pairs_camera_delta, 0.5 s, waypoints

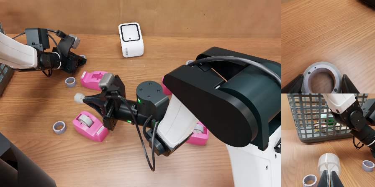R -139 20 528, -96 -22 19, 29 -74 61, 3. L -241 -134 787, 46 -19 87, 84 42 -36, 41. Camera 545, 0 -63 -78

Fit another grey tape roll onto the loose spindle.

R: position x=+0 y=+0 z=+0 rotation rx=-0.1 ry=+0.0 rz=+0.0 grip=-3 | L: position x=+1 y=-28 z=-57 rotation rx=-4.8 ry=-1.2 rz=-3.8 grip=-6
